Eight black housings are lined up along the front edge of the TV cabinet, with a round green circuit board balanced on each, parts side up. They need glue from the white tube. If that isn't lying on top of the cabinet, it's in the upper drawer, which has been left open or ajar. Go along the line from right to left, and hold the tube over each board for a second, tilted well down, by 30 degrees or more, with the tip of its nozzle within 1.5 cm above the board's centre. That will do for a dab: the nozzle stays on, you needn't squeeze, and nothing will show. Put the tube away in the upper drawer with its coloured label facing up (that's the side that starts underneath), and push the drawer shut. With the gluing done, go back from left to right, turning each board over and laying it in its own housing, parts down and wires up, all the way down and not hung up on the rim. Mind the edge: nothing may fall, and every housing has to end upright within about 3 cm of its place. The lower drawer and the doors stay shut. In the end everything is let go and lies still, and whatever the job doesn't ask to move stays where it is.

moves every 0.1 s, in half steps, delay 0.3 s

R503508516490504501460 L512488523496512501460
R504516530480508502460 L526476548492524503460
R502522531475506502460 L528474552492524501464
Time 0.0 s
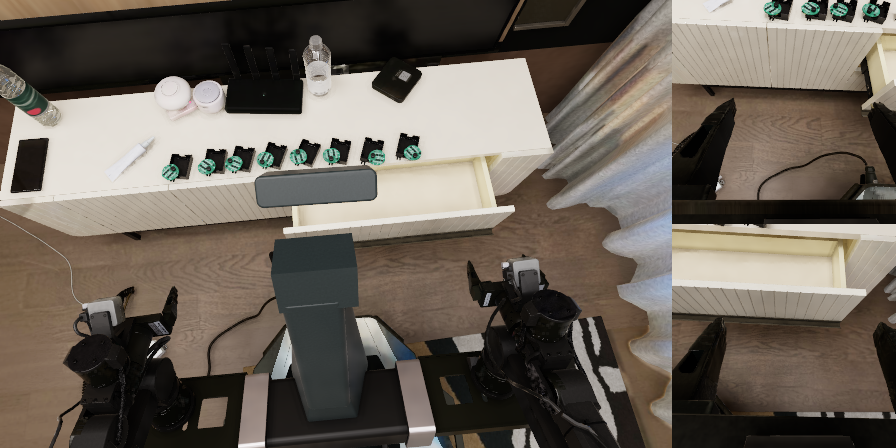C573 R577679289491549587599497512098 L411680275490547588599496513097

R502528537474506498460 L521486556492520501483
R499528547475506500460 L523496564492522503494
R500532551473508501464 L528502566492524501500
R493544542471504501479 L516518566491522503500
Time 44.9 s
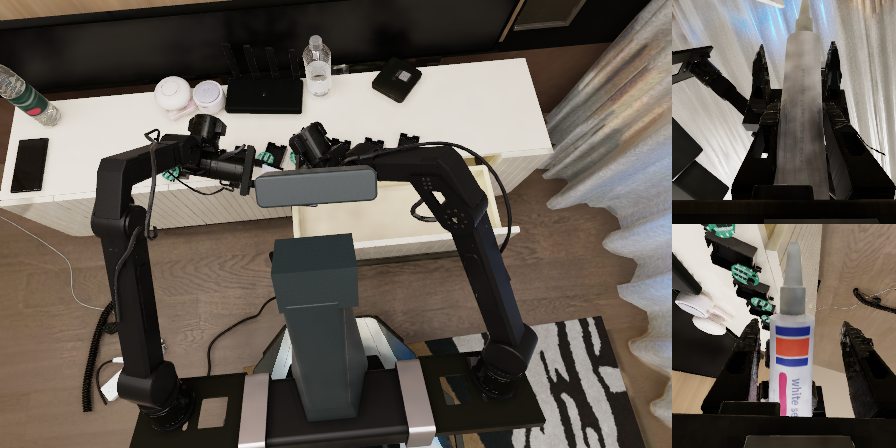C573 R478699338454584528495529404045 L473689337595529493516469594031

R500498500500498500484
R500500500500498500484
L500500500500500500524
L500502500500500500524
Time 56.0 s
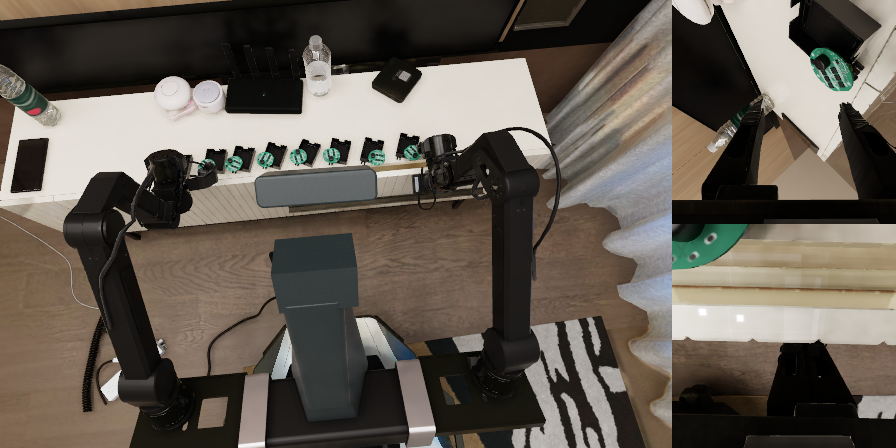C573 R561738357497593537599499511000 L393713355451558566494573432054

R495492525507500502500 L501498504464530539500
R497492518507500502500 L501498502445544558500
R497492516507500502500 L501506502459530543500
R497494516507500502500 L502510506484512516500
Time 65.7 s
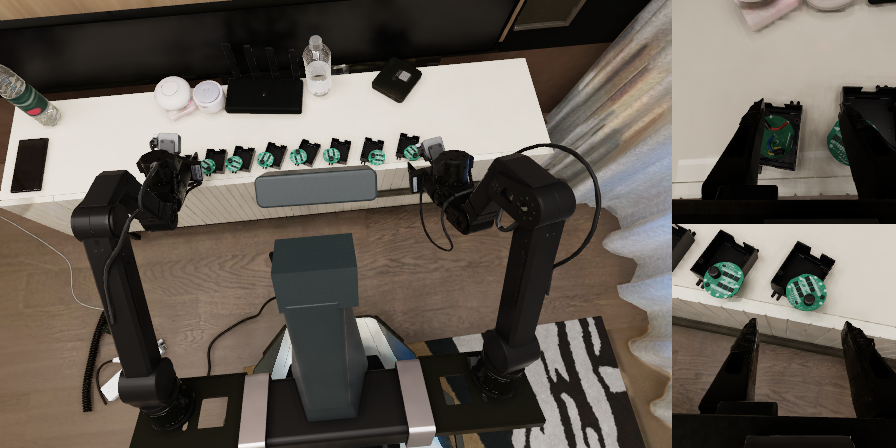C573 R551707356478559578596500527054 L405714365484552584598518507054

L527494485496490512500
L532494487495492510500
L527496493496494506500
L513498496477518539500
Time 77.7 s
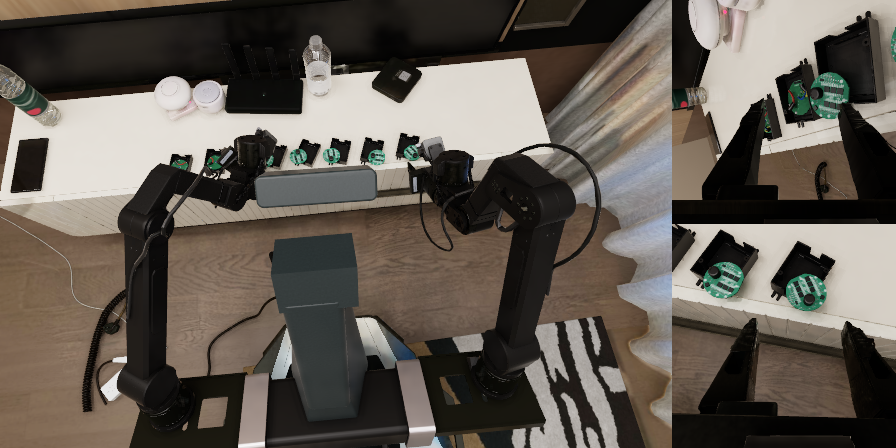C573 R551707356478559578596500527054 L434712362452559564553578467053

L502500499444546552500
L502498499440548549500
L502498499440546547500
L503498501441548545500
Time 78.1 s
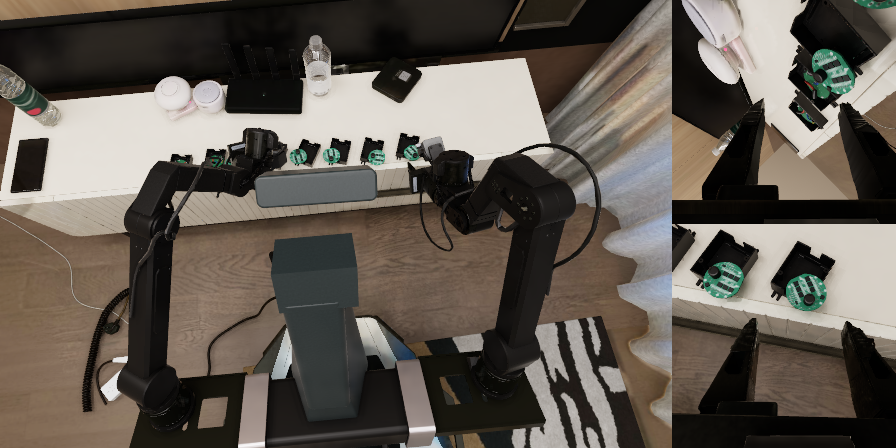C573 R551707356478559578596500527054 L434712362446563556503568427053

L503498501440550543500
L498504501461530528500
L499510503482510514500
L496514501489506510500
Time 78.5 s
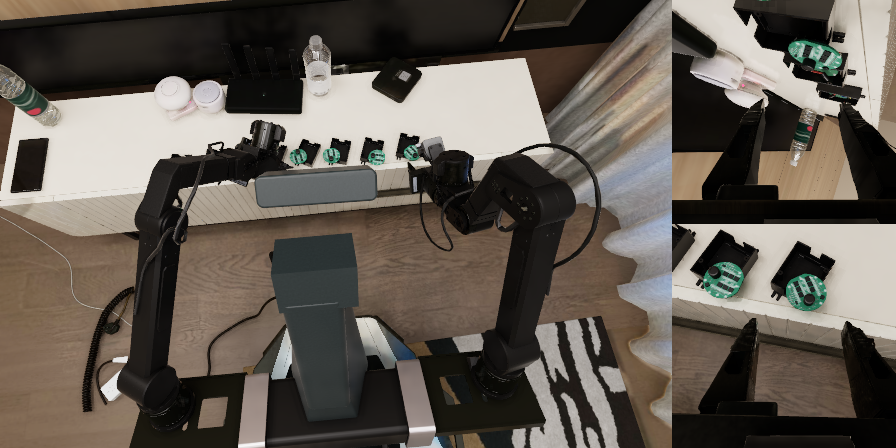C573 R551707355478559578596500527054 L434712362443567548457525413053

L496516501489506510500
L496514499490504508500
L496512501492504507500
L494506500495502504500
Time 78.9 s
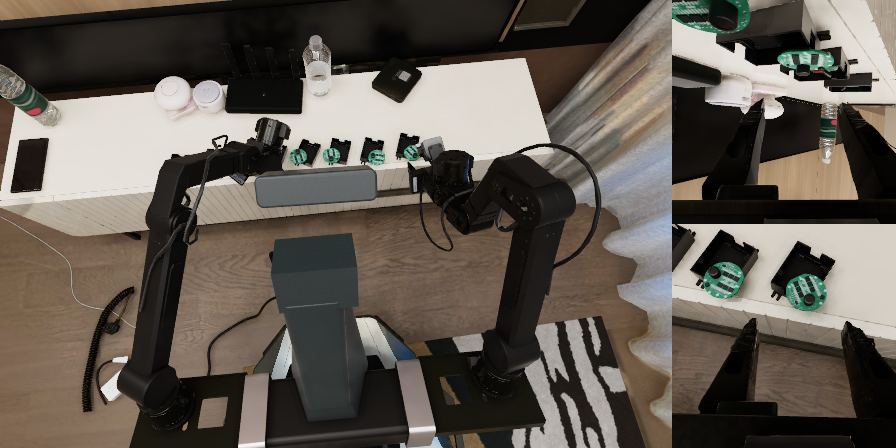C573 R551707355478559578596500527054 L434714362441567544446506416053

L496502499
L496498499
L496498499
L497500499
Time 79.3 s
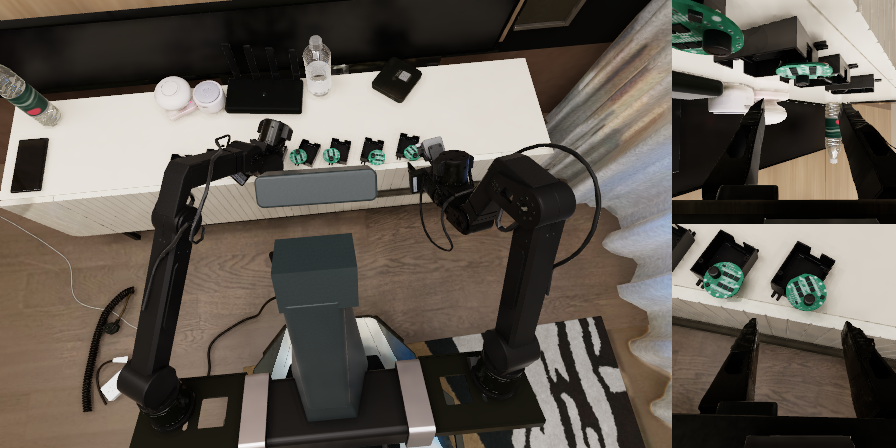C573 R551707355478559578596500527054 L434716362440567542444501417053

L497500497
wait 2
L492514503
L489532506
L487542506
L489544504
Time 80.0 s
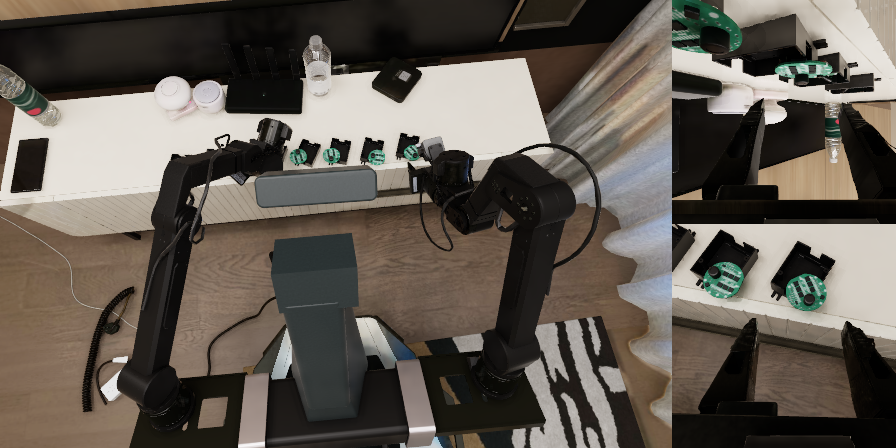C573 R551707355478559578596500527054 L434716362439567542444501417053

L492534503
L494524502
L498514501
L500508500
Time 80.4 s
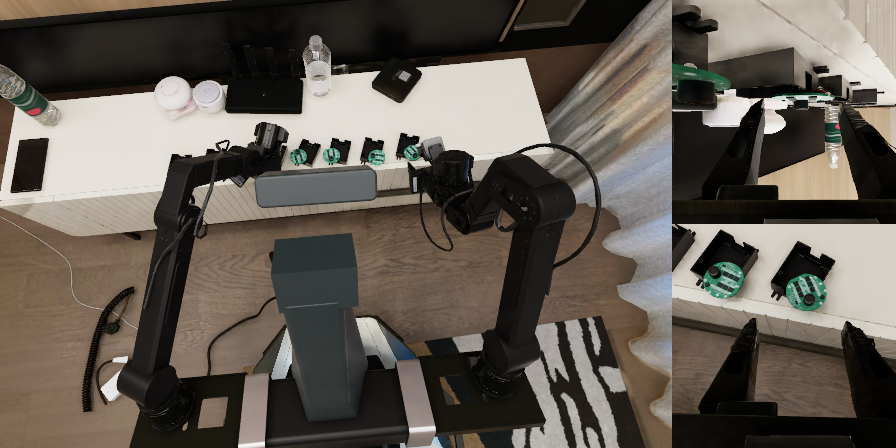C573 R551707355478559578596500527054 L431722363438567542444501417053

L502504499498500501481
L502502499500500500481
L502502499500502500489
L503500501500500500493
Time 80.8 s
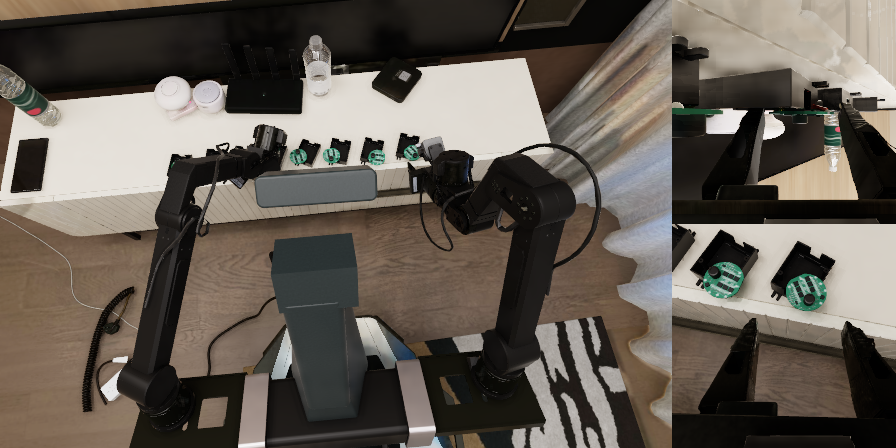C573 R551707355478559578596500527054 L430725364438567542444500417050

L502500499500500500493
L502500499500500500493
L500484500
L501466502
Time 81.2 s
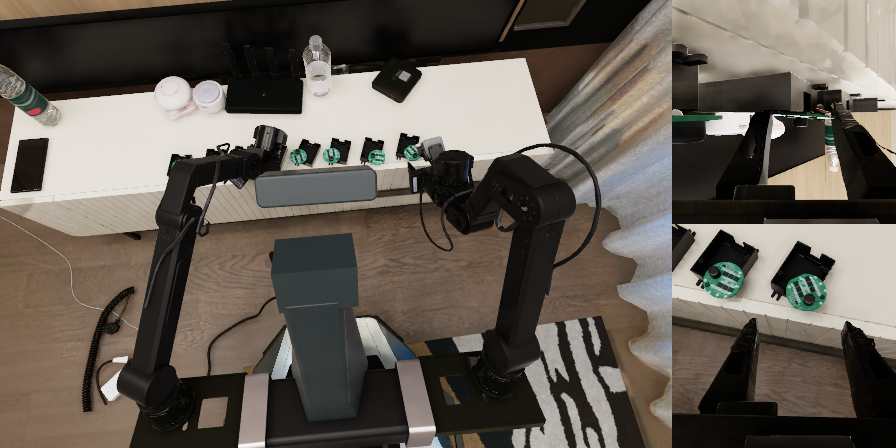C573 R551707355478559578596500527054 L430725364438567542444500417043

L504458507509512495490
L509454516520524489490
L510462511523528488490
L508478506522528489490
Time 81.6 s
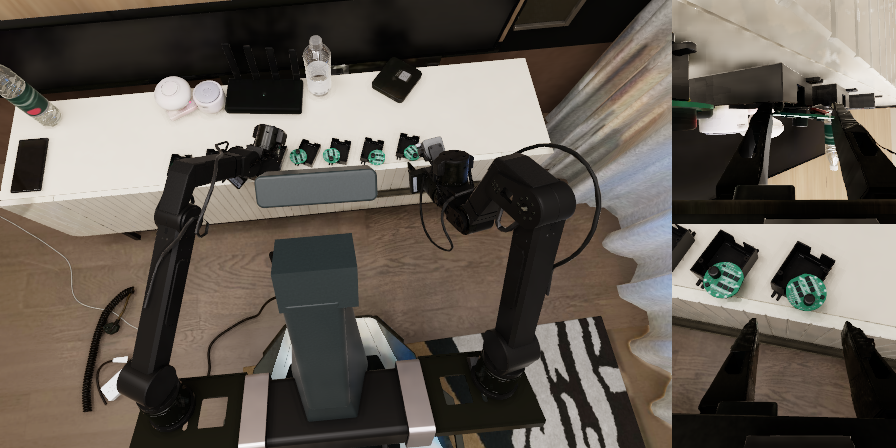C573 R551707355478559578596500527054 L430723364439567542443499418043

L506486504520526489490
L502486506520526489490
L503482509520526489490
L501478510522526491490
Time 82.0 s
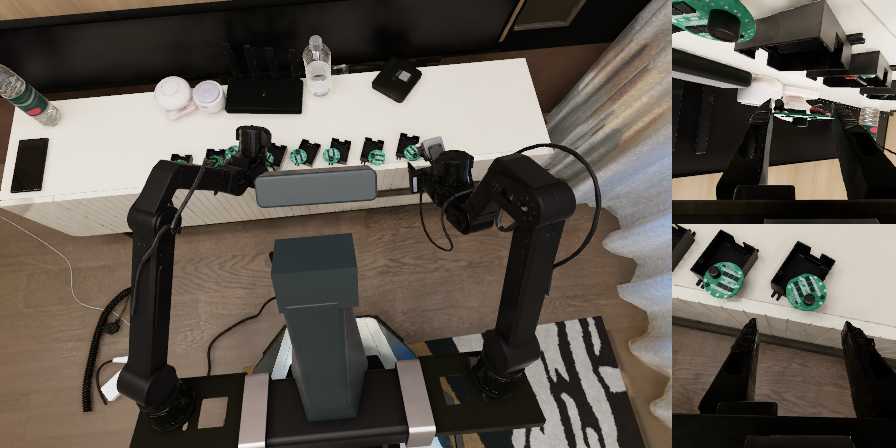C573 R551707355478559578596500527054 L434716367456564563428516433042

L503480509522526491490
L503482509520526489490
L499490504520496458490
L492494501517468425490
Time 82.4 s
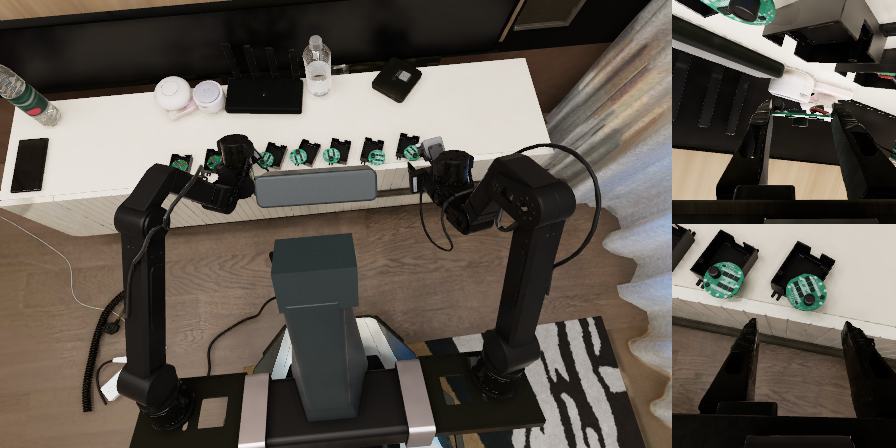C573 R551707355478559578596500527054 L436713370475556579418530452042

L496496501514460413490
L494494502512460414490
L496494501512460414490
L496494501509460413490
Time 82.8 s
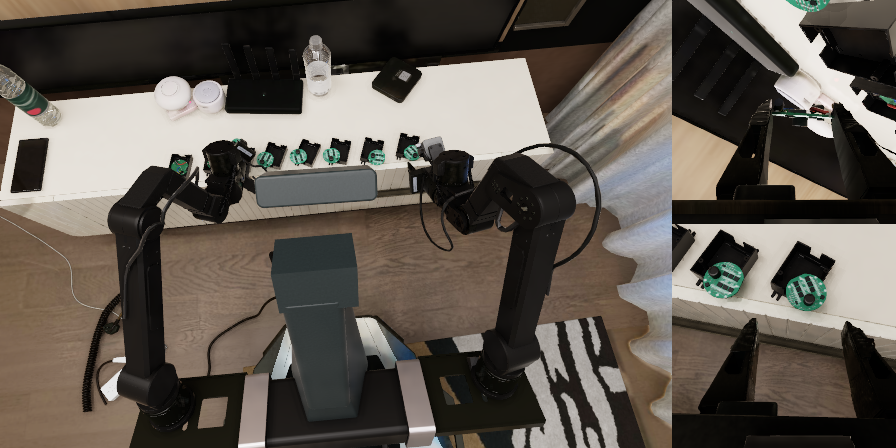C573 R551707355478559578596500527054 L437712370489552585440565453042

L496496501505462412490
L496496501503462413490
L494494502500462411490
L496494501498462412490
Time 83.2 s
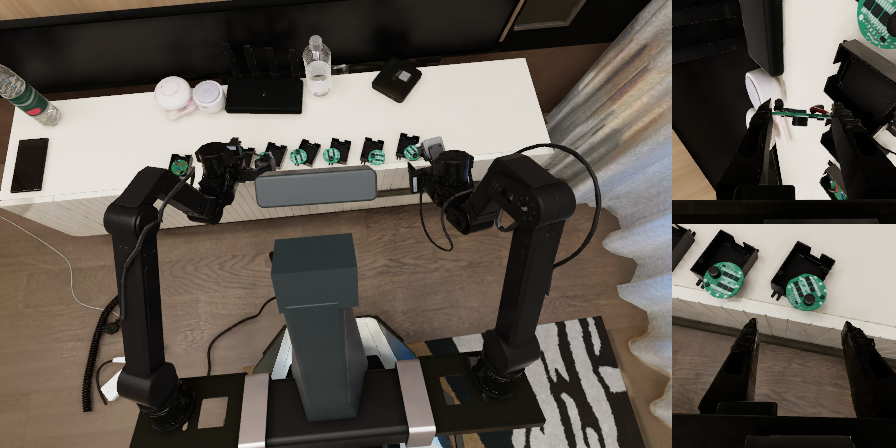C573 R551707355478559578596500527054 L437712370498551586507586449042

L494494502495462413490
L496494501495462413490
L494496502490462413490
L496498499488464413490
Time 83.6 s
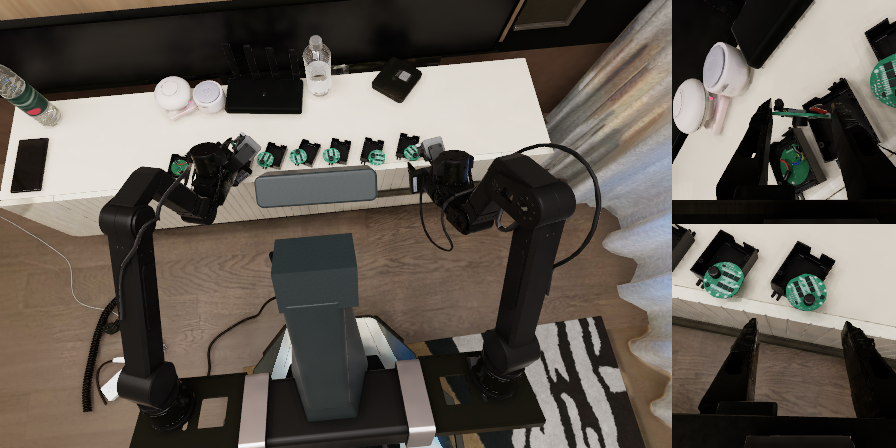C573 R551707355478559578596500527054 L437712370508550586571558460042

L494496502494478451490
L494496502498494488490
L498496501
L499496503
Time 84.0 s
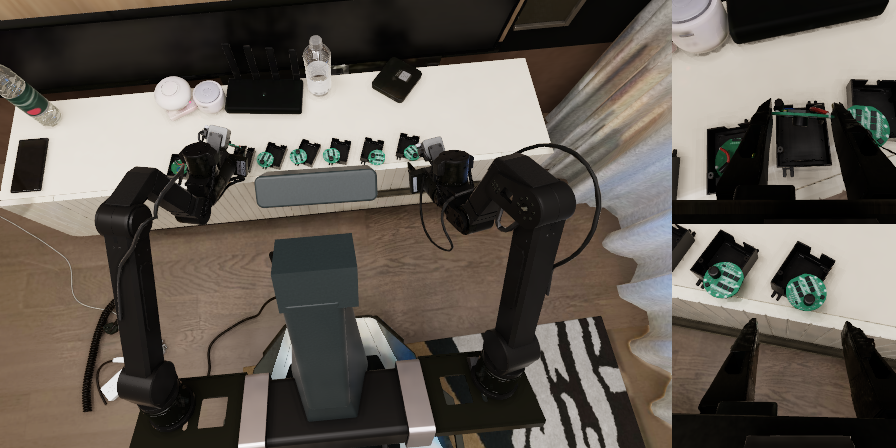C573 R551707355478559578596500527054 L437712370516549586598503481042

L499496503
L498496501
hold
hold
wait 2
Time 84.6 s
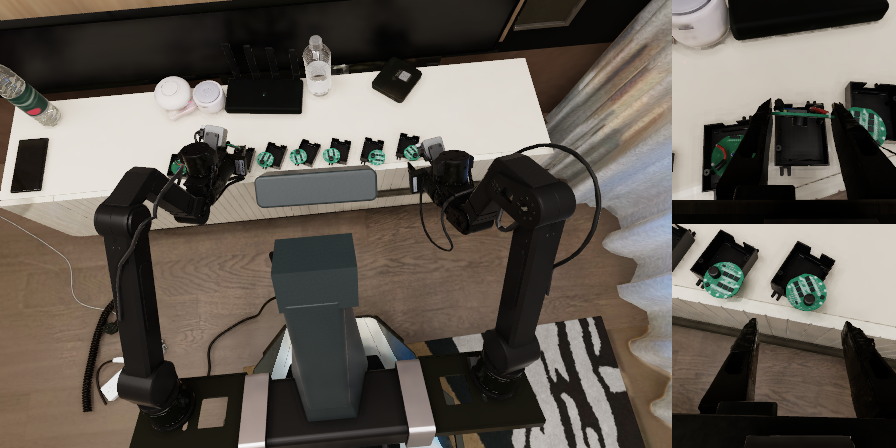C573 R551707355478559578596500527054 L437712370516549586598500482042

hold
L503510509
L506522517
L508532518
L508536512
L508528510500498500490
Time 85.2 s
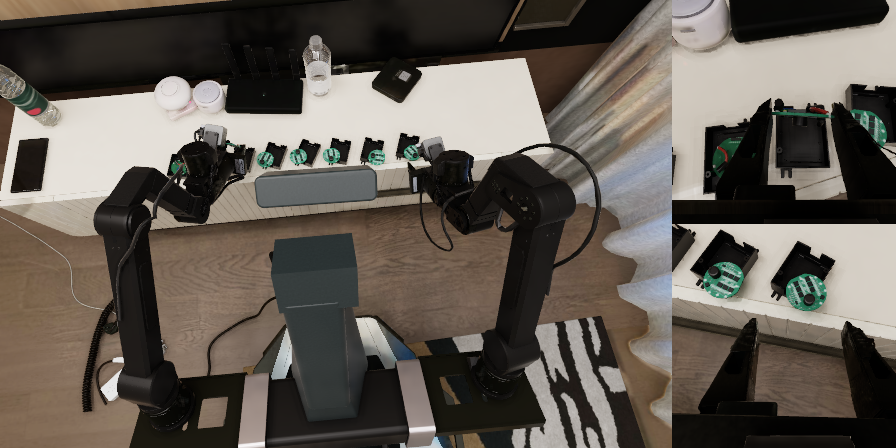C573 R551707355478559578596500527054 L437712371516548586598500482042

L504522507
L504518505
L503518501
L503516501
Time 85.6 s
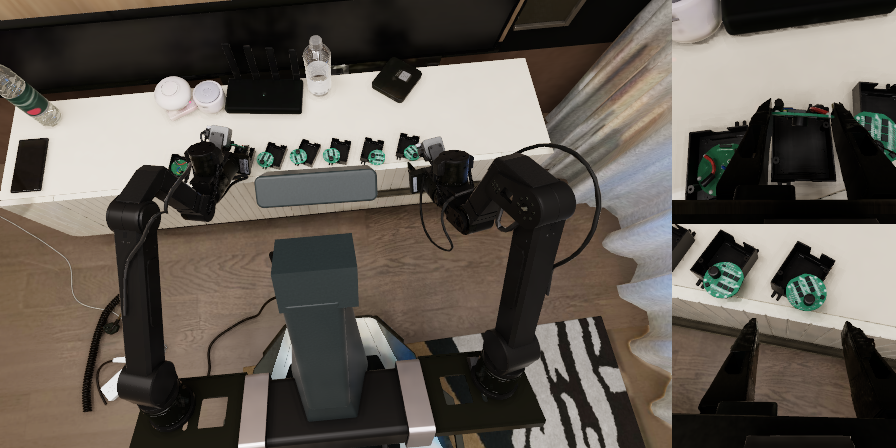C573 R551707355478559578596500527054 L438718374516549586598500482042

L503516501
L503516501
L503514501
L503508501
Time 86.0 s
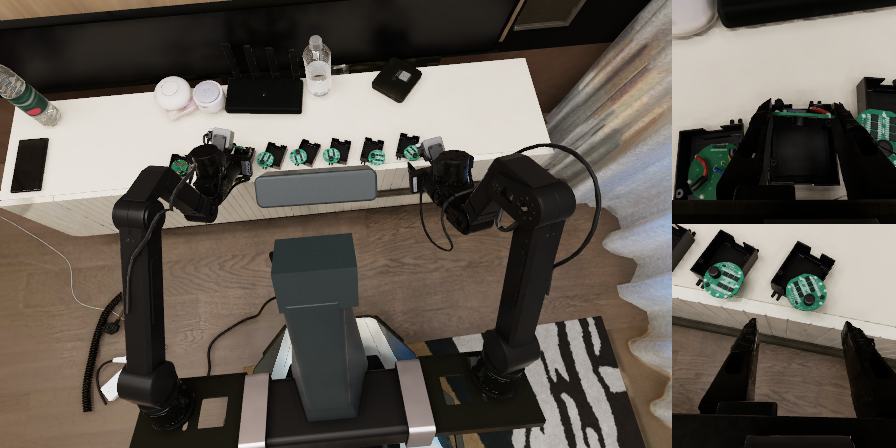C573 R551707355478559578596500527054 L438720374516549586598500482042

hold
L501500502502500499514
L501500502502500499507
hold
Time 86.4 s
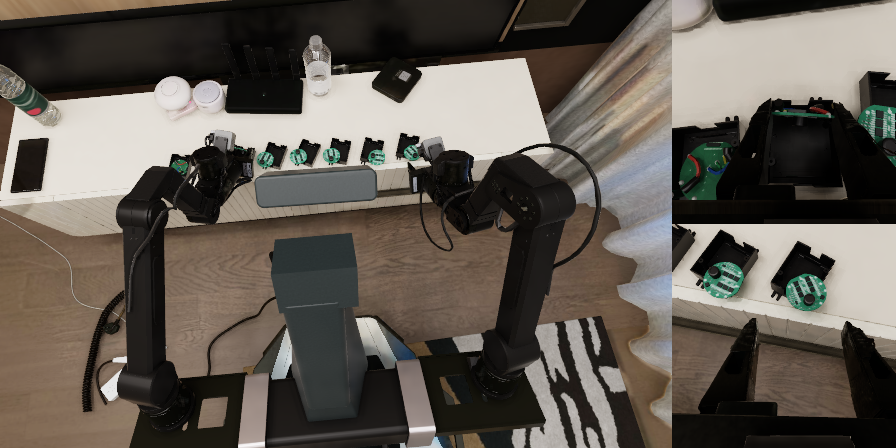C573 R551707355478559578596500527054 L438722374516549586598500482042

hold
hold
hold
hold
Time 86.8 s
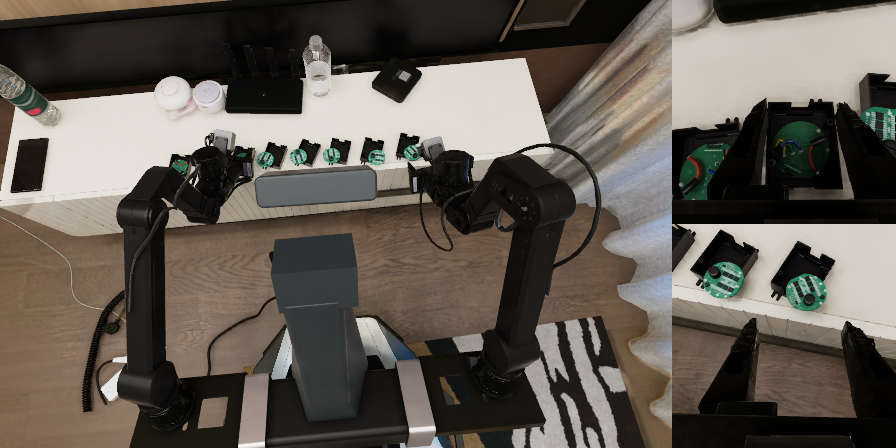C573 R551707355478559578596500527054 L438722374516549586598500482049

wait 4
L500482500
L500464500
L518456492497490511505
L532456483496480520505
L560474472490480522500
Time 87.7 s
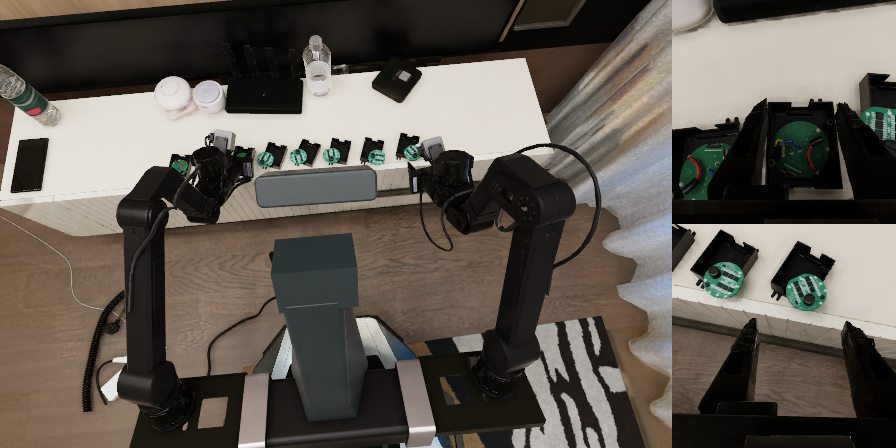C573 R551707355478559578596500527054 L438721374516549586598500482049

L560484470490478522500
L558488472490478522500
L558488477492478521500
L541494484494488513500
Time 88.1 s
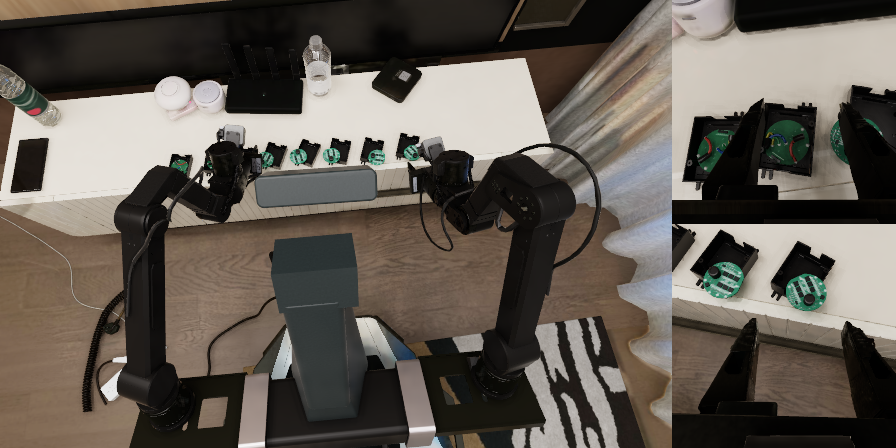C573 R551707355478559578596500527054 L442715371494552585599513499053

L535496486495492510500
L525494487496486512500
L531494486496488512500
L530496490496494508500
